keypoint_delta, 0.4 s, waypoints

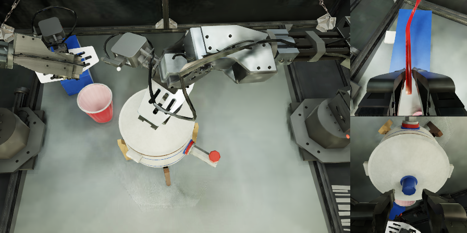R -33 491 266, -30 94 16, -49 -1 -87, 42. L -303 646 472, -33 77 55, 87 3 48, 8. Camera 778, 0 90 44, 100 0 0

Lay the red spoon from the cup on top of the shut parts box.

R500500500502500504497500497 L500519505489497498505499504
